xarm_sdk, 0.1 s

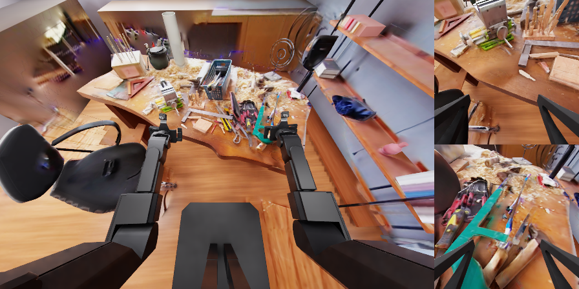R 614 -283 91, 85 -11 -51, -4 -99 16, 99. L 603 276 82, 83 11 -55, 4 -99 -14, 99. Base. Camera 216 24 596, 50 0 -87, 0 -100 0
right.set_servo_cartesian([613.8, -283.1, 91.4, 163.1, -57.8, 12.2])
right.set_gripper_position(845)
left.set_servo_cartesian([603.1, 276.0, 82.0, -165.3, -55.7, -10.1])
left.set_gripper_position(842)
base.move(0.0, 0.0, 0.0)

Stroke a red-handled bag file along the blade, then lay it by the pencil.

right.set_servo_cartesian([613.7, -283.1, 91.3, 163.1, -57.8, 12.2])
left.set_servo_cartesian([603.2, 275.9, 82.2, -165.2, -55.7, -10.1])
base.move(9.1, -3.9, 0.3)
